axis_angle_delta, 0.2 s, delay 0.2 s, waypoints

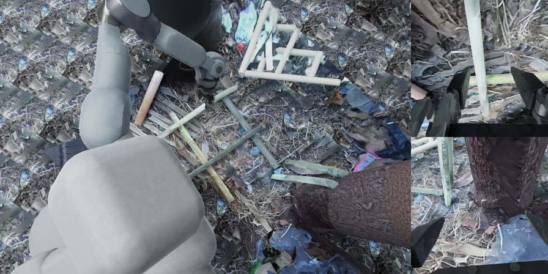R 297 -312 221, 79 24 -56, 28 -96 -3, 101. L 338 338 156, -17 -3 -99, -1 -100 3, 53. Camera 108 -55 1352, 13 21 -97, 84 -54 0

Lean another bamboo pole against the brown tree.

left position: -0.5 1.9 -0.5; rotation: 0.49 0.66 0.57 3.3; gripper: 5.4
